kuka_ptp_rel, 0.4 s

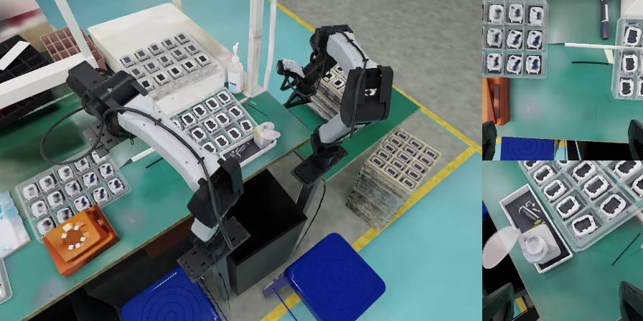R joints -33 67 57 -83 -39 -87, 192 -227 187, 32 56 -77, 82 -57 -7, 81. L joints 12 77 98 -84 6 11, 274 272 313, 45 -1 -89, -1 -100 1, 98. Camera -261 352 912, 41 -35 -84, -65 -76 0

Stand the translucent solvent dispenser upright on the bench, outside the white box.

R: PTP_REL {A1 3.22, A2 5.13, A3 -7.16, A4 4.34, A5 -0.06, A6 -12.27}
R: GRIP(80.3)
